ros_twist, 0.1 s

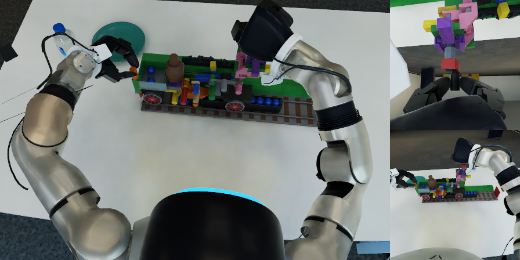R 456 -63 275, 86 -7 -50, 9 100 2, 14, tips -14 69 130, -14 92 128, -51 38 63. L 402 217 154, 2 -71 -71, 100 1 2, 16, tips 3 68 125, 4 90 130, 43 37 57. Camera -4 10 699, 44 6 -90, 14 -99 0

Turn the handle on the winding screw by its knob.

right_twist: {linear: {x: -0.022, y: -0.043, z: 0.000}, angular: {x: 0.00, y: 0.00, z: 0.00}}
right_gripper: {position: 0.000}
right_thumb: {thumb_x: 0.000, thumb_y: 0.000, thumb_z: 0.000}
right_index: {index_x: 0.000, index_y: 0.000, index_z: 0.000}
right_middle: {middle_x: 0.000, middle_y: 0.000, middle_z: 0.000}
left_twist: {linear: {x: 0.000, y: 0.000, z: -0.006}, angular: {x: 0.00, y: 0.00, z: 0.00}}
left_gripper: {position: 0.000}
left_thumb: {thumb_x: 0.000, thumb_y: 0.000, thumb_z: 0.000}
left_index: {index_x: 0.000, index_y: 0.000, index_z: 0.000}
left_middle: {middle_x: 0.000, middle_y: 0.000, middle_z: 0.000}
